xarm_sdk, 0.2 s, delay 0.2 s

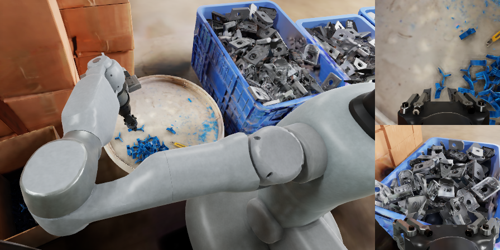R 296 -447 204, 72 33 -61, 40 -92 -2, 97. L 370 406 30, 5 -20 -98, -97 -24 0, 32. Camera -125 468 811, 48 -28 -83, -31 -94 14
right.set_servo_cartesian([296.5, -446.8, 204.0, -178.3, -52.4, 22.4])
right.set_gripper_position(850)
left.set_servo_cartesian([370.4, 406.1, 30.4, -180.0, -12.1, -76.4])
left.set_gripper_position(279)

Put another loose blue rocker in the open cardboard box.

left.set_servo_cartesian([370.6, 407.2, 18.8, -180.1, -12.1, -76.4])
left.set_gripper_position(0)
